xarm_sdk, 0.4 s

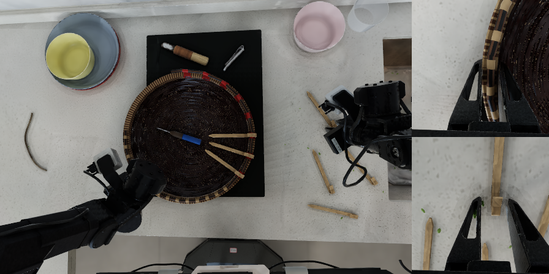R 342 -272 22, 23 13 -96, 50 -87 0, 25. L 268 215 47, 42 22 -88, 45 -89 0, 14. Camera 297 -26 706, 6 9 -99, -6 -99 -10
right.set_servo_cartesian([341.9, -272.0, 21.7, -180.0, -15.3, 29.9])
right.set_gripper_position(211)
left.set_servo_cartesian([268.1, 214.7, 47.4, -179.7, -28.2, 26.7])
left.set_gripper_position(117)

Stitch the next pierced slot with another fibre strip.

right.set_servo_cartesian([340.6, -272.1, 16.3, -179.9, -15.2, 29.9])
right.set_gripper_position(0)
left.set_servo_cartesian([268.2, 214.8, 47.3, -179.6, -28.2, 26.7])
left.set_gripper_position(0)
